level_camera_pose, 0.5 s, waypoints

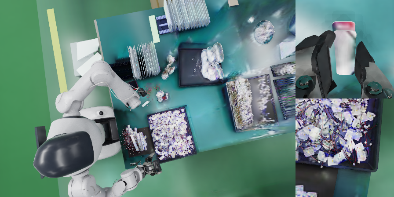R 71 1161 -301, 75 61 28, 35 0 -94, 121. L -108 1337 122, -2 100 3, 65 4 -76, 17. Camera 1373, 0 99 12, 100 0 0
R518790175575561528535500406121 L473834280498600503565504424017

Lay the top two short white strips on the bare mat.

L470838281497600503565504424010
